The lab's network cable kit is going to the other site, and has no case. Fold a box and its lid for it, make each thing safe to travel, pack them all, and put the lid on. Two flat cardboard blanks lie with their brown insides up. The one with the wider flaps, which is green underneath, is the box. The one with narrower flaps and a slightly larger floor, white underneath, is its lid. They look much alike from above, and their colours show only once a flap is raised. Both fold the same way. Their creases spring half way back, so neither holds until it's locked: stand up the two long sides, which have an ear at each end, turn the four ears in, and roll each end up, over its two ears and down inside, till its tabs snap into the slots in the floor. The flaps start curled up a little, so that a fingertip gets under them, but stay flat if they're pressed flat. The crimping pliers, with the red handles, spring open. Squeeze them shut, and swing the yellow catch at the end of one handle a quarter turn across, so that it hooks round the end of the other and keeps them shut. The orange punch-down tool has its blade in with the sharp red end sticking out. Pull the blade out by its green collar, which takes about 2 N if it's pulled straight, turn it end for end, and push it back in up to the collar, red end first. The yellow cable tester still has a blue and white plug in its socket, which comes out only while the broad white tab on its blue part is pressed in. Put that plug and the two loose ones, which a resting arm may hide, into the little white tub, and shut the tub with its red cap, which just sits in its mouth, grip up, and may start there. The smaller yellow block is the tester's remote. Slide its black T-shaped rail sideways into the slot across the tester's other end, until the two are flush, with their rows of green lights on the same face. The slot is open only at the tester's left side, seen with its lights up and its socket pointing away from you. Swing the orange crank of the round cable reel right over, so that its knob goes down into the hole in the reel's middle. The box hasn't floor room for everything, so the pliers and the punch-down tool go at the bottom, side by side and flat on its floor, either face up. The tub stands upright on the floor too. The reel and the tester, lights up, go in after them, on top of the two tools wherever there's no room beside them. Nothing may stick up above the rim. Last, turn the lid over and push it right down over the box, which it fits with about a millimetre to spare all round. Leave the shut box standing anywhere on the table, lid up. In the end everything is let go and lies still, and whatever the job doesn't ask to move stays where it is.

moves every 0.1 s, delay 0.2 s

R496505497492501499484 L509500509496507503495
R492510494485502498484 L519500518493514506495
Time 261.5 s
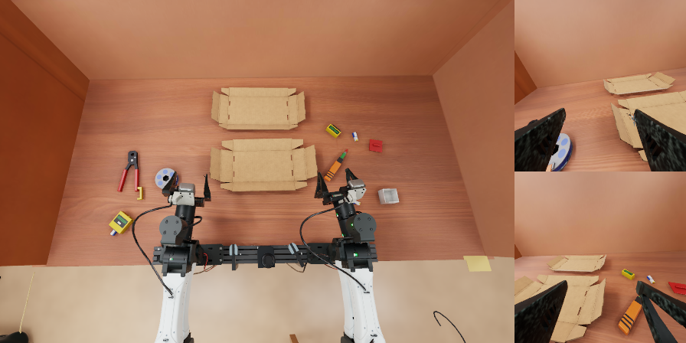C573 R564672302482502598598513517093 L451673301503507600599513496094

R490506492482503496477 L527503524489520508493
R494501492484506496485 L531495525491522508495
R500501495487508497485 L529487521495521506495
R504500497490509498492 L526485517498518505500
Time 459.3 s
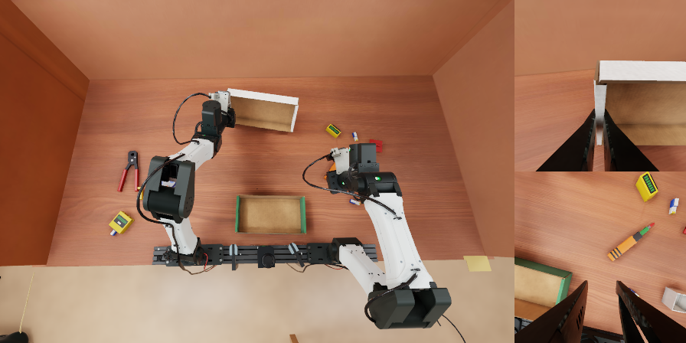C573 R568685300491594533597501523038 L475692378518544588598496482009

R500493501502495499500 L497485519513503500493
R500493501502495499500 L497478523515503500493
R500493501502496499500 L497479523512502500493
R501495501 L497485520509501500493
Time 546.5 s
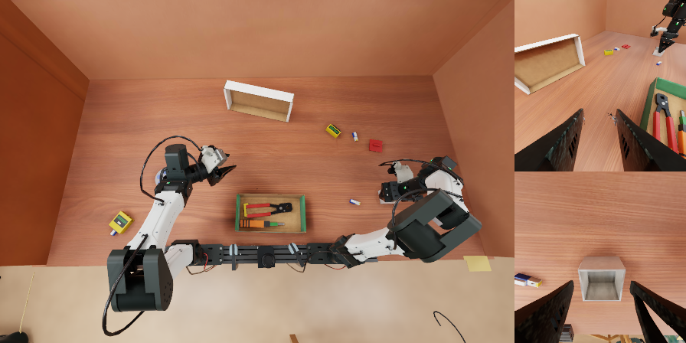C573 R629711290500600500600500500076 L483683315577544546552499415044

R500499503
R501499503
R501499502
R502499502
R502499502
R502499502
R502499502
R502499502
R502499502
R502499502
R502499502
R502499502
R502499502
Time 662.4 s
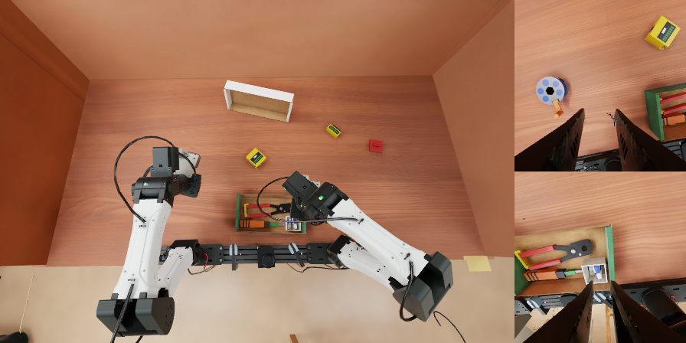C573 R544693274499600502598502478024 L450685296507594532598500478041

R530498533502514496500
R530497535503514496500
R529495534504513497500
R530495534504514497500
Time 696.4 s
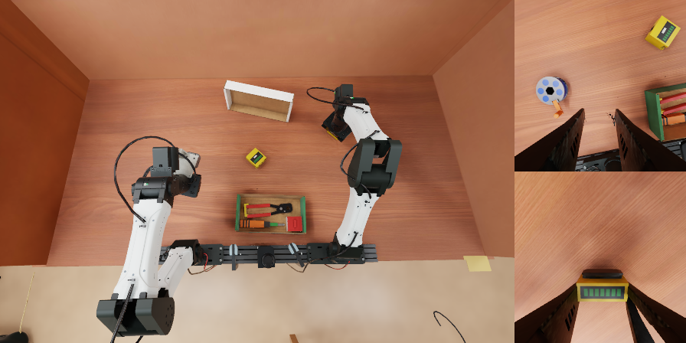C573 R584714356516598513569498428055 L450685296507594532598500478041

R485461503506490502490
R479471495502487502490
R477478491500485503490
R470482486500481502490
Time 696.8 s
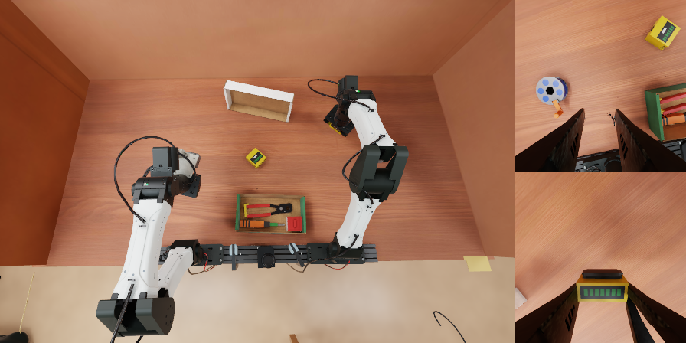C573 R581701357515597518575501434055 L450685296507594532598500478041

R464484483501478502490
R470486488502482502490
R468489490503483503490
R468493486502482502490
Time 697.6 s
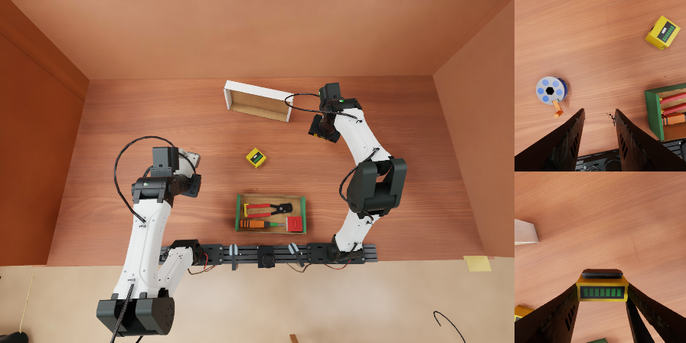C573 R564697346508598521594500465055 L450685296507594532598500478041

R465494484502482503490
R464495483502482503490
R466495484501483503490
R464494484501482503490
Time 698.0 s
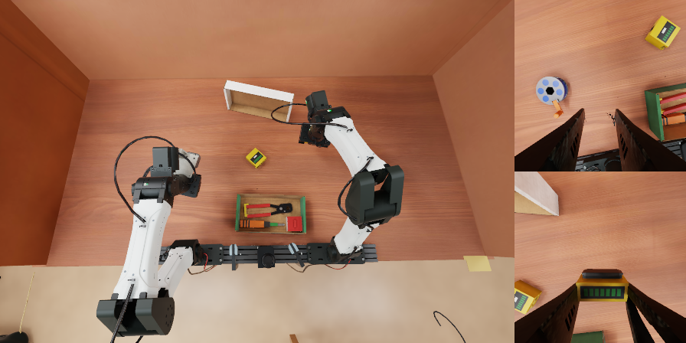C573 R552697338504597523599499486055 L450685296507594532598500478041

R463495483501482503490
R466495484501483503490
R464495483501482503490
R462495482502482503490
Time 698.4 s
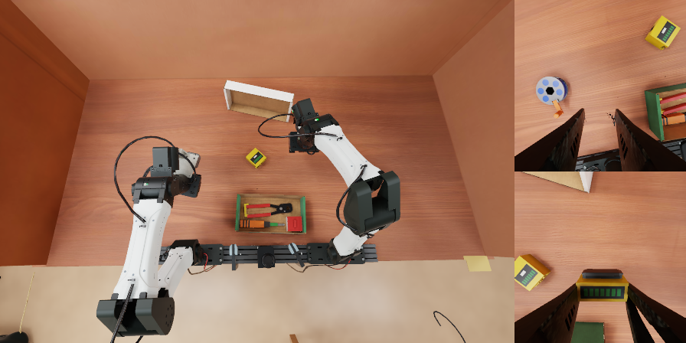C573 R541697332500598522600499505055 L450685296507594532598500478041

R465495483501483503490
R464495482501483503490
R463495481501482503490
R466496482501483503490
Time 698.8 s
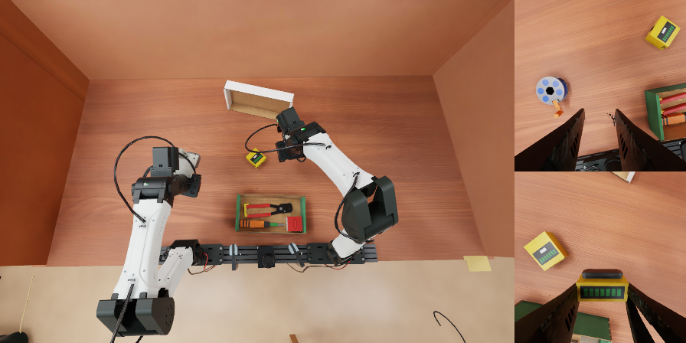C573 R532697326496597522598499522055 L450685296507594532598500478041

R463495484501483503490
R461495485500482503490
R462495486500483504490
R461501486500483503490
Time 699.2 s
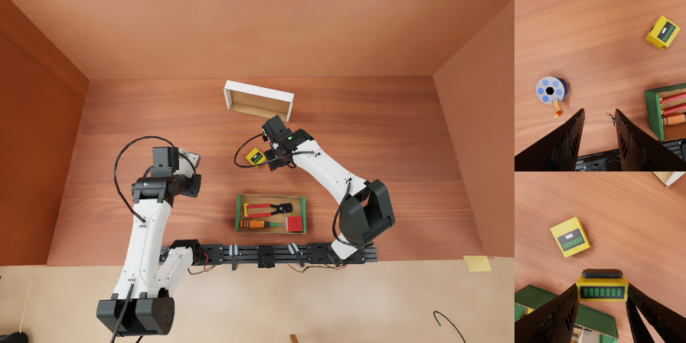C573 R520697319492597521591498542055 L450685296507594532598500478041

R463505487499484503490
R464509487499484502490
R473509492498489502490
R479511495498491501490
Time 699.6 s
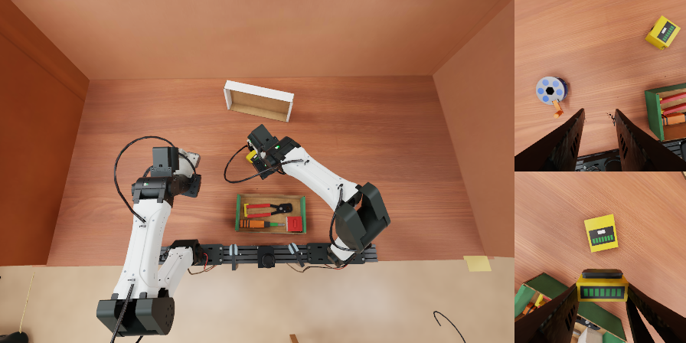C573 R511697313488597520582499557055 L450685296507594532598500478041

R482513497499493502490
R482515497499493501490
R485516495498493500490
R489517494497495499490
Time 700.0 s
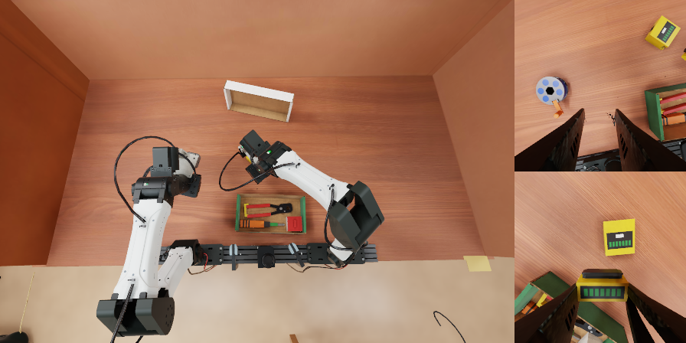C573 R505700311485597520576498565055 L450685296507594532598500478041

R491516495497495500490
R492515495497496500490
R492516494497496500490
R491516494497496500490
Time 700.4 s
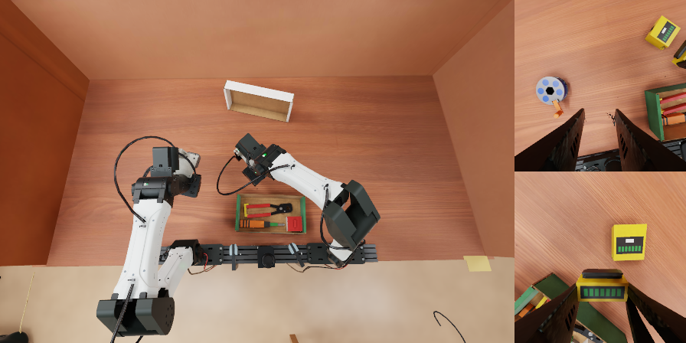C573 R503702310485597519572498569055 L450685296507594532598500478041

R493515494496497499490
R494512496496498500490
R495510497497499500490
R495508498497499500490
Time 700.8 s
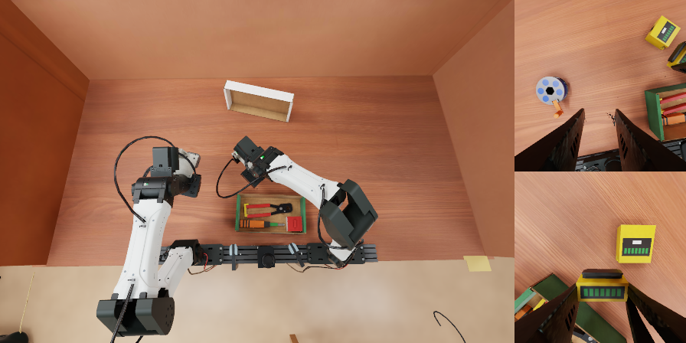C573 R501704309485597519570497571055 L450685296507594532598500478041

R496508498497499500490
R496508498497500501490
R496508498497500501490
R496508498497500501490
R496508498497500501490
R496507498497500501490
R496507498497500500490
R496507498497500501490
R496507498497500501490
R496507498497500500490
R494519497496501501490
R493528497495501501490
R493535495493501500490
R495533493492502500490
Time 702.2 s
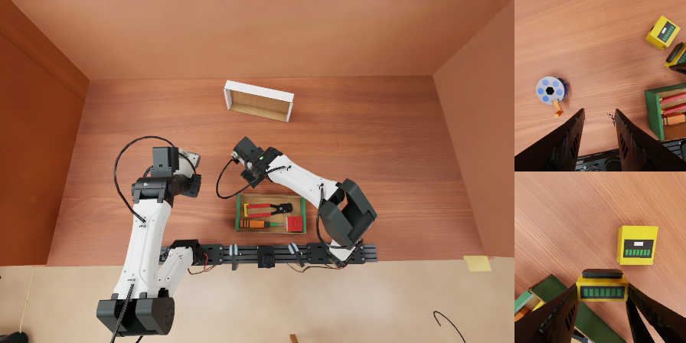C573 R501705310484597519570497571055 L450685296507594532598500478041

R494524494494502501490
R497517498495502501490
R500515501496502501490
R502515503496502501490
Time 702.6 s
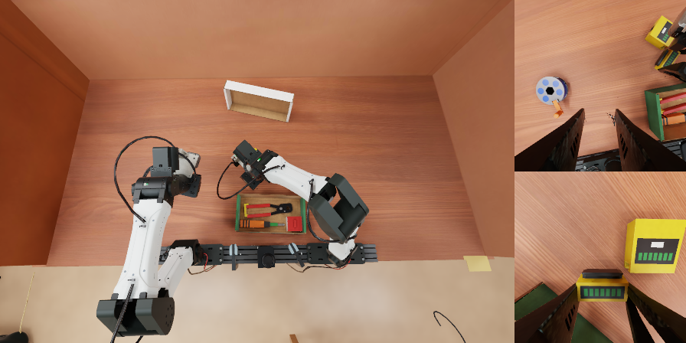C573 R500713309485598516570499571055 L450685296507594532598500478041

R504515503496502501490
R503513502496502501490
R502507502498501500490
R500502501499500500490
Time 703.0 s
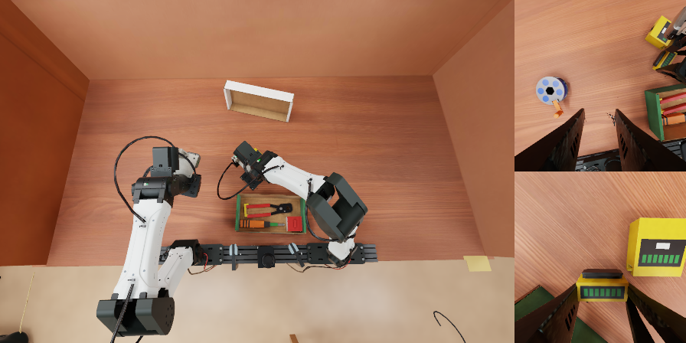C573 R500714309485598516570499571055 L450685296507594532598500478041

R500502501
R500502501
R501502502
R501502502
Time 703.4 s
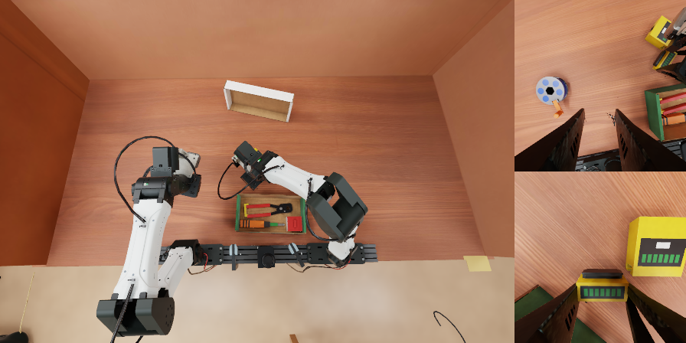C573 R500715309485598516570499572055 L450685296507594532598500478041

R500502501
R500502501
R500502501
R500502501
R500502501
R500502501
R500502501
R500502501
R500502501
R499501509500501501490
R499500515501502502490
R497498519501502503490
R494495518502502504490
R494495510502500503490
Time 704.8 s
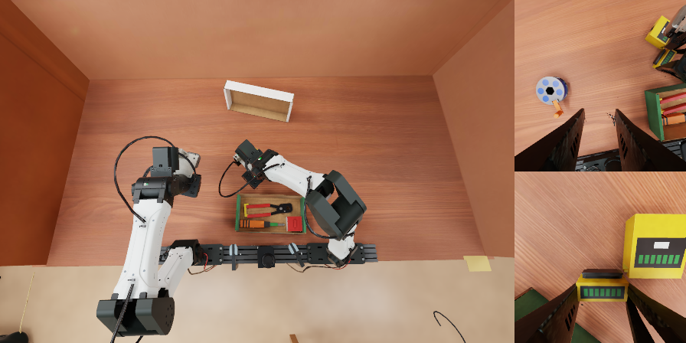C573 R502716311486598515571499570055 L450685296507594532598500478041

R496497503
R497497499501498501490
R499498496
R500499494501498499490
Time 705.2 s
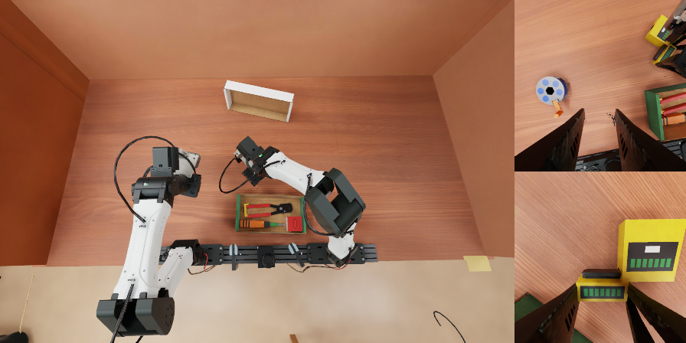C573 R502716313485598516572500570055 L450685296507594532598500478041

R501499493
R500498495
R501498496
R501497496
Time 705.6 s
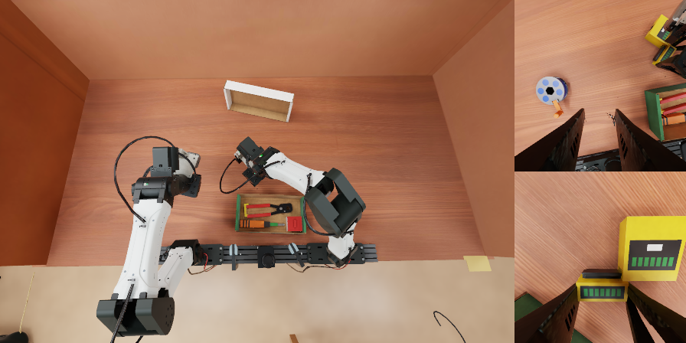C573 R502716313485598515572500570055 L450685296507594532598500478041

R501497496
R501497496
R501497496
R501497496
R500498496
R499498497
R498497499
R497497499
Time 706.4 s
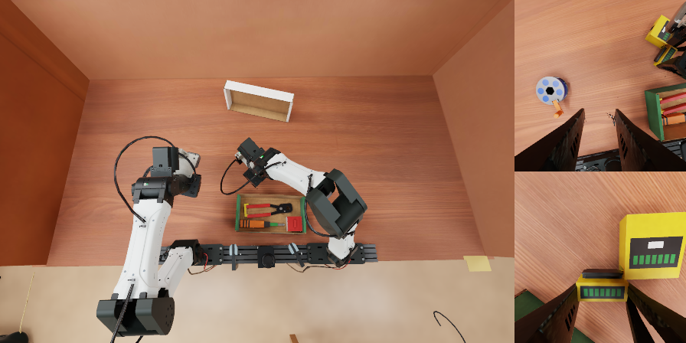C573 R503716312485598515571500570055 L450685296507594532598500478041

R497497499
R497497499
R497497499
R497498499
R498497500
R499498501
R499498501
R499497501
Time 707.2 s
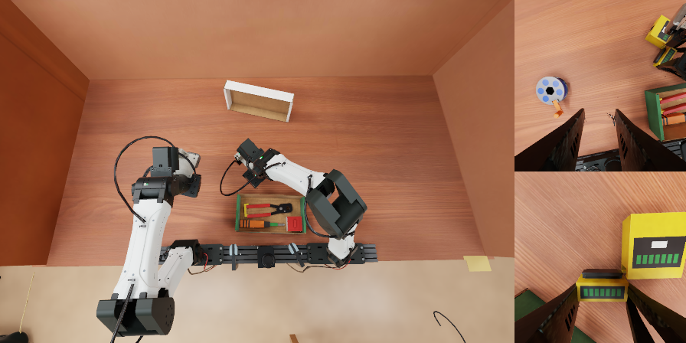C573 R502716312485598515571500571055 L450685296507594532598500478041

R496492508500499503490
R492486515501497505490
R494488512501497504490
R495492509501498503490
R499497505500499501490
R501499503
R502501501500499500490
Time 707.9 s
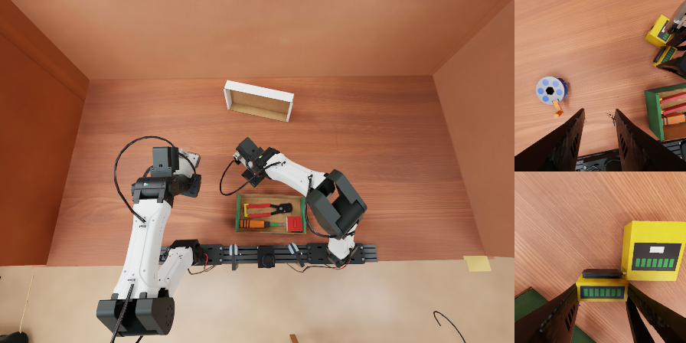C573 R501715312484598515568500573055 L450685296507594532598500478041

R503502499500499499490
R503501500
R502499503
R501498504
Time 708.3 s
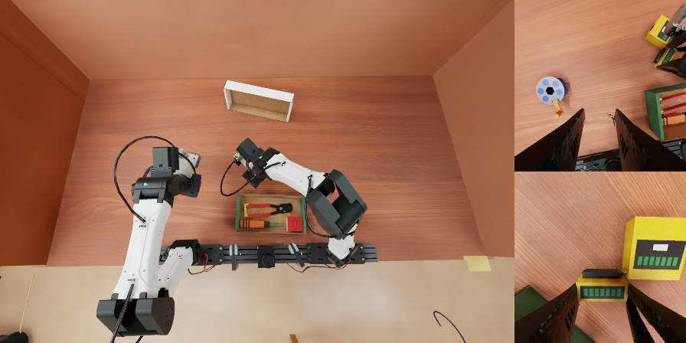C573 R502716311485598515568499574055 L450685296507594532598500478041

R501498504
R501498504
R501498504
R500498503
R500498502
R499498502
R499498502
R499498502
R499498502
R499498502
R499498502
R499498502
R499498502
R499497508500503501490
R498497513501505501490
R498496517501507501490
R499499515500507500490
